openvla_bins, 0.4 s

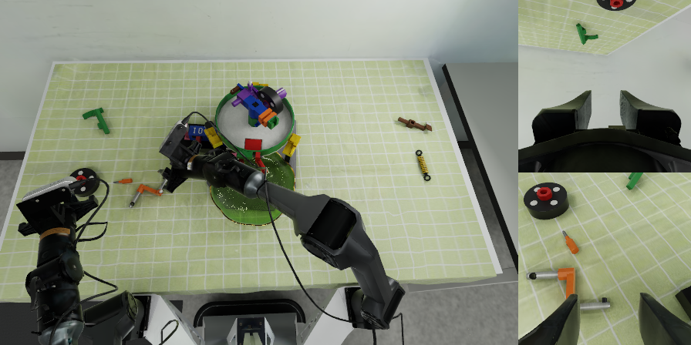R -239 -19 803, -71 -4 70, 42 -82 38, 40. L -429 44 666, -41 -58 71, -90 39 -20, 29. Camera 868, 3 -41 -91

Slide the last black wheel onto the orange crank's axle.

117 155 139 124 132 120 104 128 128 128 128 128 128 74
